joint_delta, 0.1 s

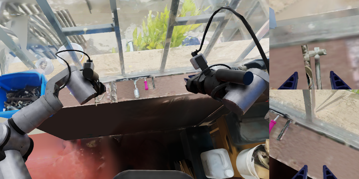R joints -74 -83 58 -109 -85 50 -72, 499 -204 146, 56 36 -75, 53 -85 0, 21. L joints -68 55 -54 -91 62 79 38, 499 198 15, 36 0 -93, 1 -100 0, 42. Camera 151 0 850, 39 2 -92, 0 -100 -2

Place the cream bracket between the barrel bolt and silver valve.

R500500500500500500500501 L489522512460518529482501
